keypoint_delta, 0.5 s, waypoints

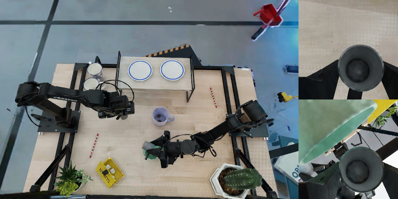R 5 882 145, -98 21 5, -17 -60 -78, 45. L -138 930 329, 31 94 13, 95 -32 4, 45. Camera 1026, 0 92 40, 100 0 0

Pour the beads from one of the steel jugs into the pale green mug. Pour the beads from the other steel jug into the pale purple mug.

R500498500491471463506525533 L433571471421484605505443620
